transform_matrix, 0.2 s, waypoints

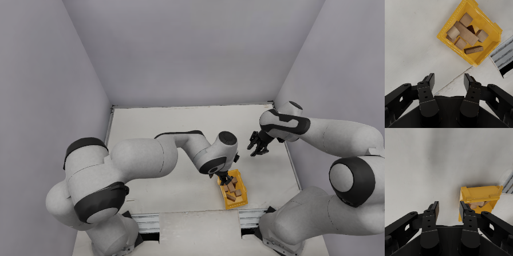R 355 -291 167, -20 41 -89, -97 -20 13, 37. L 196 -87 189, -11 3 -99, -64 -77 5, 52. Camera -151 49 1168, 55 -2 -84, -3 -100 1
right matrix: 0.124 -0.971 -0.202 0.355 -0.892 -0.199 0.406 -0.291 -0.435 0.130 -0.891 0.167; gripper: 0.037
left matrix: 0.760 -0.640 -0.112 0.196 -0.642 -0.766 0.028 -0.087 -0.104 0.051 -0.993 0.189; gripper: 0.052

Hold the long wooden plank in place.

left matrix: 0.895 -0.428 -0.122 0.196 -0.430 -0.903 0.016 -0.116 -0.116 0.038 -0.992 0.168; gripper: 0.047
